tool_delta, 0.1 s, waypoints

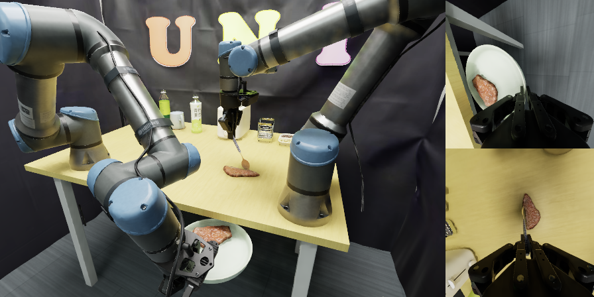R 35 288 828, 4 100 7, -55 8 -83, 10. L -73 486 393, 18 92 34, -44 39 -81, 8. Camera 427, 0 38 92, 100 -1 0

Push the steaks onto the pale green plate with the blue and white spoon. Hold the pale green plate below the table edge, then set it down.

R496508501500501502490 L493501500500500501492
